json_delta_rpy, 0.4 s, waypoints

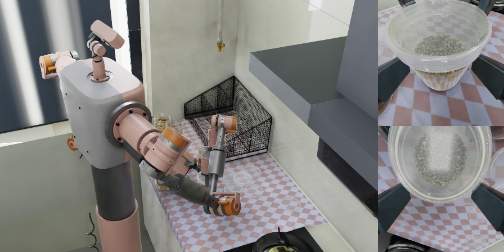R 371 -181 113, 1 -1 -100, 94 34 0, 74. L 346 -128 78, 43 -69 -58, -85 -53 0, 77. Camera -549 -1267 1354, 49 67 -56, 81 -59 0

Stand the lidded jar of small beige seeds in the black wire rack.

{"right": {"position": {"x": -4.0, "y": -0.3, "z": -0.4}, "rotation": {"roll": 0.0, "pitch": -0.1, "yaw": -8.5}, "grip": 0.87}, "left": {"position": {"x": 0.1, "y": 0.2, "z": -0.2}, "grip": 0.90}}
